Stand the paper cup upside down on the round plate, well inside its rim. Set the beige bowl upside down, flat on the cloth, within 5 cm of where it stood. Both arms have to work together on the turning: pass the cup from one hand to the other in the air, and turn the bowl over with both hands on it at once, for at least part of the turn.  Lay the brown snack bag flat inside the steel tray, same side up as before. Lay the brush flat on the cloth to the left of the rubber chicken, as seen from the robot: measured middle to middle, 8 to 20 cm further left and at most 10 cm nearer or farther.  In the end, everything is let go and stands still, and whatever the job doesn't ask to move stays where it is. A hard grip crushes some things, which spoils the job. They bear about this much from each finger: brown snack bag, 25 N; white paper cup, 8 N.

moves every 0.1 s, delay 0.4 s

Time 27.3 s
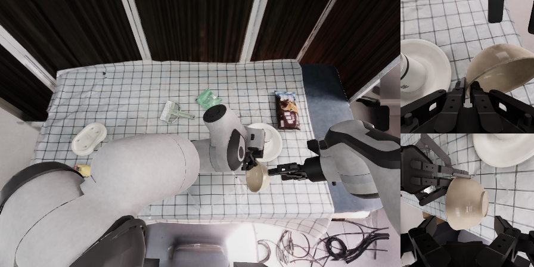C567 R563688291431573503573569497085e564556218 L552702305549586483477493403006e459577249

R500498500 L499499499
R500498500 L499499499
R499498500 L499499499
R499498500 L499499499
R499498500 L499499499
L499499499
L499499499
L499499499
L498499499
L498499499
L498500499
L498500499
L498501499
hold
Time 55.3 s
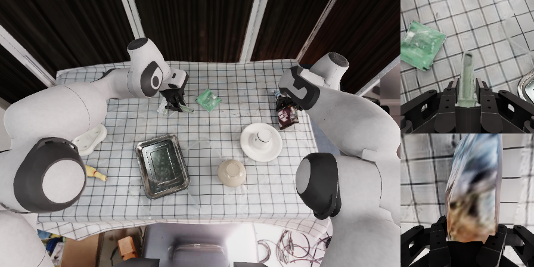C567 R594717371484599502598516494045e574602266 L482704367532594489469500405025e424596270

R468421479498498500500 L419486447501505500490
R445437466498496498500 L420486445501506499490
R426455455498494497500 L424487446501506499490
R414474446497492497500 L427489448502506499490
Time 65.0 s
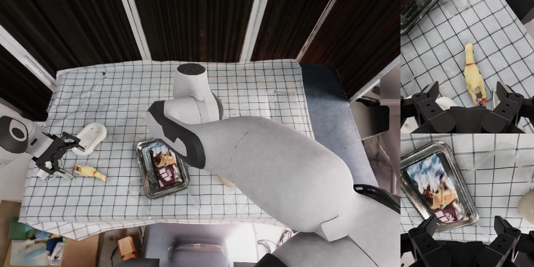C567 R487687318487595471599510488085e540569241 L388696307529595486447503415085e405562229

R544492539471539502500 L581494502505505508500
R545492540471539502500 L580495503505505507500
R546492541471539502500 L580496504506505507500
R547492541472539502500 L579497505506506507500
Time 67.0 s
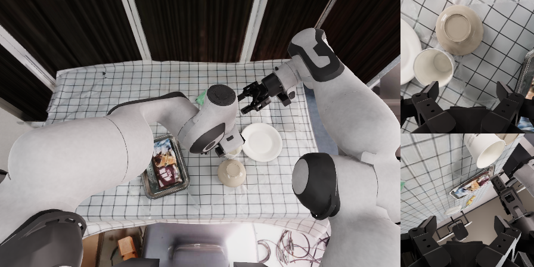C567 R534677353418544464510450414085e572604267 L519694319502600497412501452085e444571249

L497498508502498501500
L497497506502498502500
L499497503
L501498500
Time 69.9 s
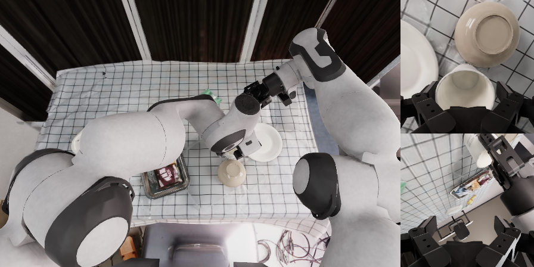C567 R535677354417544465509449414085e573604267 L531709321499600497411498455085e452585260

L500499503503499500482
L499499502502500500484
L499498501
L498498500
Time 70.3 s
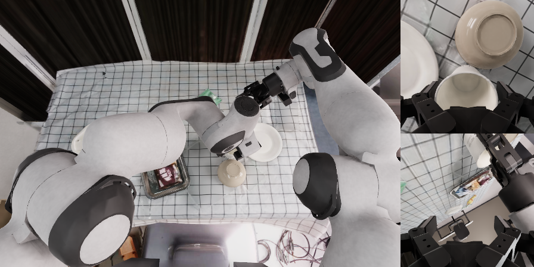C567 R535677354417544465509449414085e573604267 L532711321500600497411499455083e452586260

L498498500
L498498499
L498498499
L498498498
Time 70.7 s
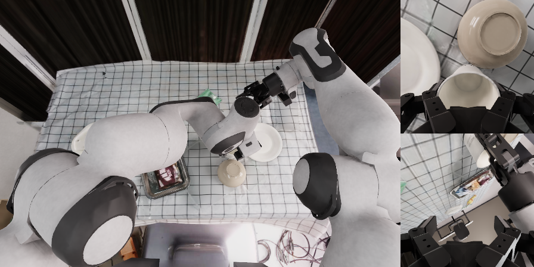C567 R535677354417544465509449414085e573604267 L532712322501600498411500455066e453586260

L498498498
L499498497
L499490498
L499481499
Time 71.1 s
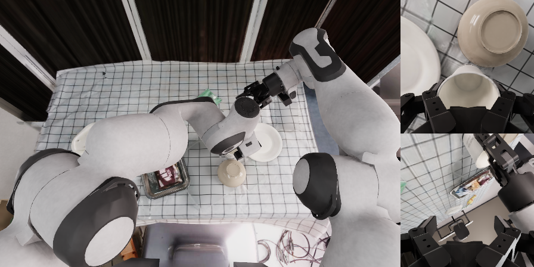C567 R535677354417544465509449414085e573604267 L532712322500600499411500455066e453586260

L496466506499500494500
L492454511498500489500
L487455516497501477500
L483461520497502468500
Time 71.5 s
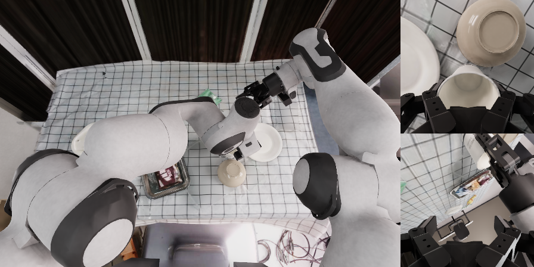C567 R535677354417544465509449414085e573604267 L532710322500600500411500455066e453584259

L479471523496502462500
L477478525496502459500
L481480527496502458500
L489478531497502455500
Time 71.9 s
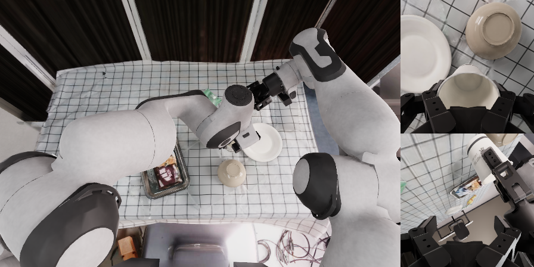C567 R535677354417544465509449414085e573604267 L532698326513599500412511454066e446580257

L495476535497502453500
L498472539497502450500
L498469543497501449500
L497466547497500447500
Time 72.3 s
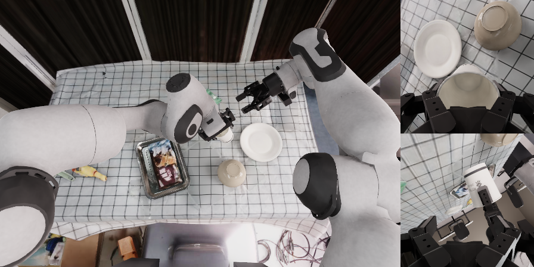C567 R535677354417544465509449414085e573604267 L522691333546589497421539454066e425580259

R496502498 L496467544498500452500
R491505496 L495468541498499457500
R484509493 L497474533499499469500
R477513490 L499478525500499479500
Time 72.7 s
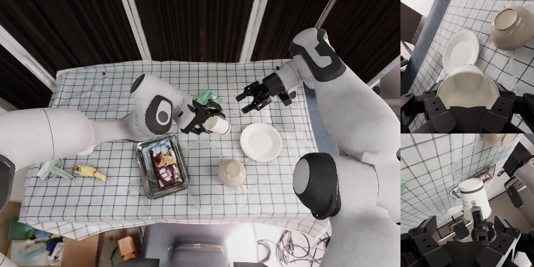C567 R535677354417544465509449414085e573604267 L518686339575565493439565453066e402596264

R472516486 L500481518501499486500
R470515484 L499482514501500490500
R474511484 L497484513502500492500
R478506485 L496486513501500493500
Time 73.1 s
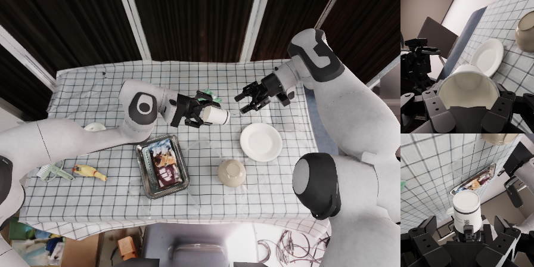C567 R533678354417544465510449414085e572604267 L517682347592538491463579451066e389617266

R487500489 L495491512501499494500
R494497492 L496495509501499495500
R498495494 L498499504500499496500
R499495496
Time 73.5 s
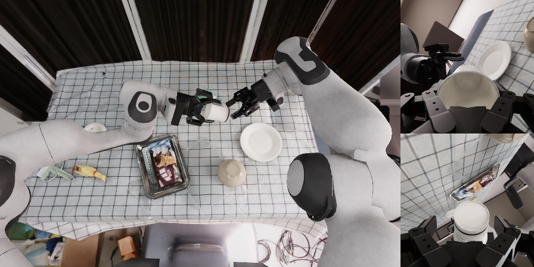C567 R525684351418544464511449415085e569603267 L518679348594533491467581451066e388621267

R499496496 L501500498
R499497496 L500499498
R499498496 L500499498
R500499498
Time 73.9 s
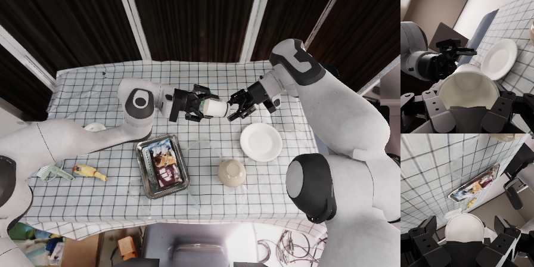C567 R523684350418544463511449415085e568601267 L517677351595529492471582452066e388623267

hold
L499501498
R499502501 L499502498
R498502501 L499502498
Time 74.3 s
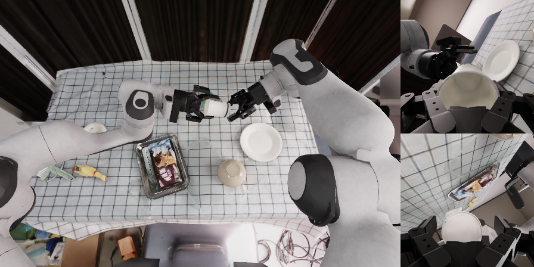C567 R523683349418544465510449414085e568599266 L517677351596527492473583451066e388625267

R498501501 L499502498
R499501501 L499502498
L498502498
L498502499
L498502499
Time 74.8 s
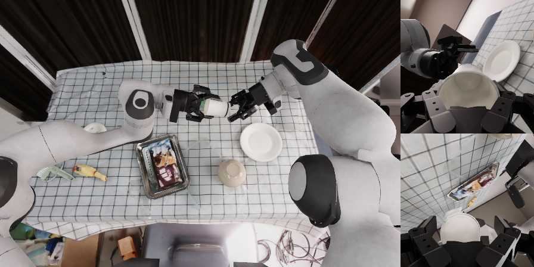C567 R523683348417544465509449414085e568598265 L517677351596527492473583451066e388625267

L499502500
hold
hold
hold
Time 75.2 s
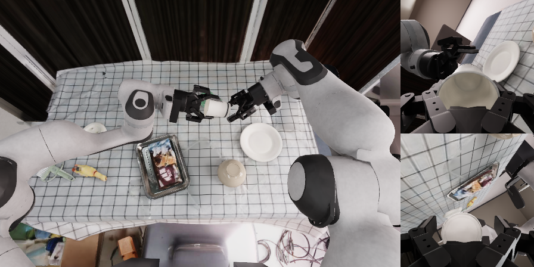C567 R523683348417544465509449414085e568598265 L517677351596527492473583451066e387625267

hold
hold
hold
hold
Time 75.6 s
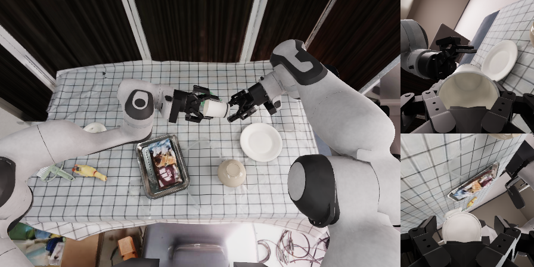C567 R523683348417544465509449414085e568598266 L516677350596528492472583452066e387624267

R497502501
R494503500
R489506499
R484509498
R483510497
R484511496
R489509496
R493506497
R496504497
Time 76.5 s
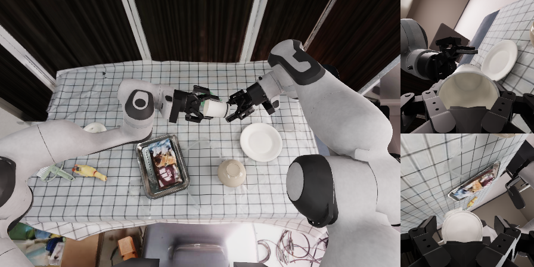C567 R521684349418545465509450414085e567598266 L517677351596529492471583451066e387624267

R498503498
R498503498500501501467
R498503498500501501467
R498502498500501501469
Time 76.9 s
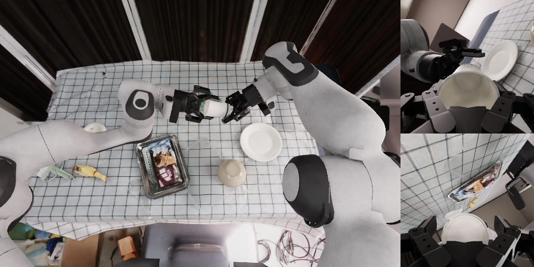C567 R518685348418545464510449414085e565598266 L517677351596529492471582451066e388624267

R498501498499500501484
hold
hold
hold
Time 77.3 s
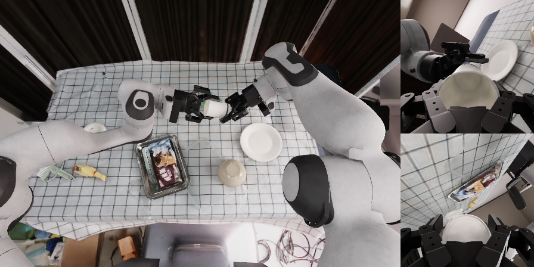C567 R518686348418545465509450414060e565598266 L517678351596529492471582451066e388624267

hold
hold
hold
hold
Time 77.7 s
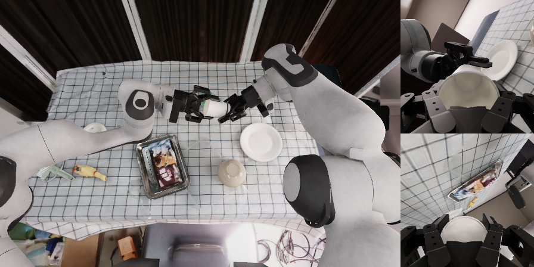C567 R517686348417544465510449414052e566598266 L517678351596529492471582451066e388624267

L500499500500501500519
L500499500500501500519
L492496501500501500516
L485494501500501500505
L472491500
L461487499
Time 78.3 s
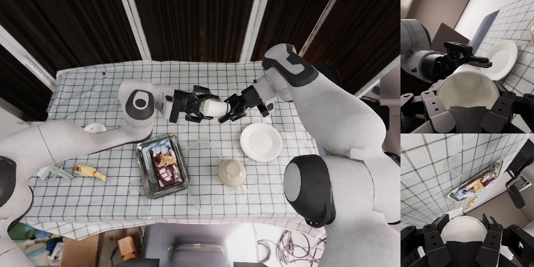C567 R517686348417544465510449414052e566598266 L517678351596529493471582451074e388624267

R506501497499500493500 L458486498
R513501495498501486500 L461487496
R525502491496501475500 L475491494
R534501487495501465500 L488495492
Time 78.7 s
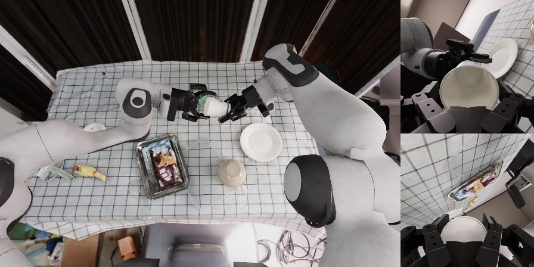C567 R517686348417544465509449414052e566598266 L513677352596528493472583451085e386623266

R539498483495501459500 L497497491
R540496480495502457500 L501498490
R540496477495502456500 L500499492
R542498476495502457500 L499499494
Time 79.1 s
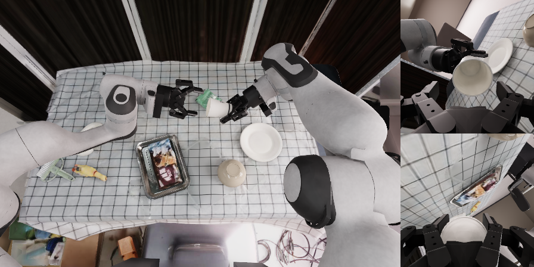C567 R521688348422551464503445416052e565597265 L503674354596527494473583451085e382622262

R543500475495502457500 L497499497
R544501476495503458500 L496500499
R545502477495503458500 L496500500
R545501478496503458500 L497501500
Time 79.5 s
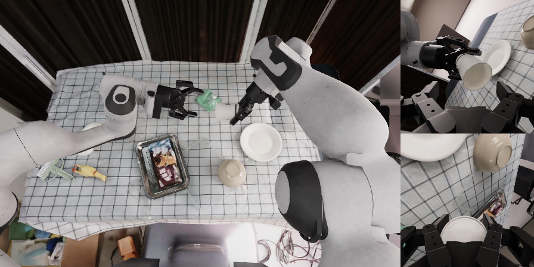C567 R532688345448576460478443420052e558589261 L503673352596528492472583451085e381621262

R545501479496502459500
R545500479496502459500
R545501480495502459500 L501501500
R545501480494502459500
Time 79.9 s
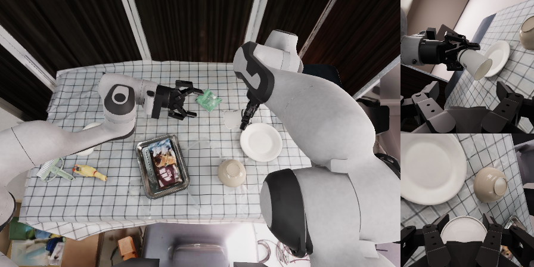C567 R545690340482587455454452425052e550585258 L502673352595529492471582452085e381620261

R543504482494502458500
R542507485493502457500
R536516489495501465500
R531524493496500473500
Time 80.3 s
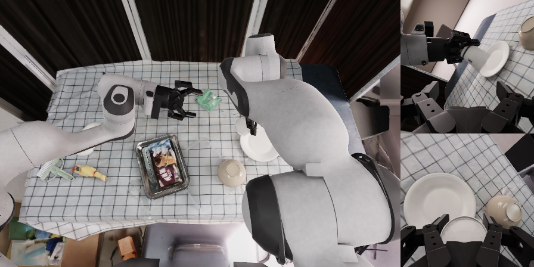C567 R557691335516585450436471429052e543585258 L502673352595529492471582451085e381620261

R523529499498499483500
R518529502499499489500
R513521505500498493500
R510514507501498495500
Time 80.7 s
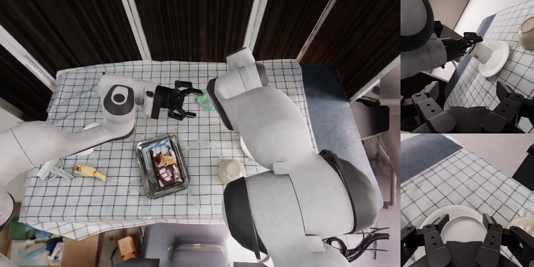C567 R566693329542572444427490432052e537590259 L502673352595529492471582451085e381620261

R508506508501498496500
R508502508501498497500
R507499507501498497500
R508498506501499497500
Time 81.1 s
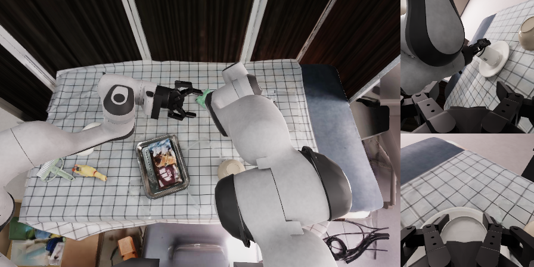C567 R570704327549565442426496433052e534598263 L502673352595529492471582451085e381620261

R508498506501499497500
R508498505501499497500
R508498505501499497500
R508498505501498497500
